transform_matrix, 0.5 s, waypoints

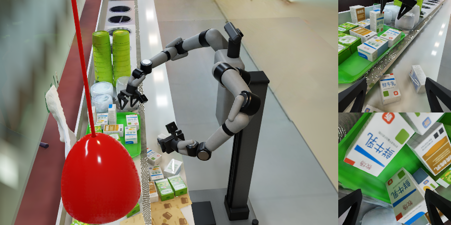R 524 -79 236, 30 12 -95, 66 69 30, 78. L 342 228 252, 44 -87 -22, -88 -47 11, 73. Camera 464 1584 1324, -8 -82 -56, -99 10 0
right matrix: -0.694 0.657 0.296 0.524 0.710 0.694 0.124 -0.079 -0.124 0.296 -0.947 0.236; gripper: 0.078
left matrix: 0.198 -0.878 0.436 0.342 -0.141 -0.466 -0.874 0.228 0.970 0.112 -0.216 0.252; gripper: 0.073

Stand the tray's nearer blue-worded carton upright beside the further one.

right matrix: -0.362 0.931 0.049 0.509 0.863 0.315 0.395 -0.065 0.353 0.185 -0.917 0.231
left matrix: 0.198 -0.879 0.435 0.342 -0.141 -0.464 -0.874 0.228 0.970 0.112 -0.216 0.252
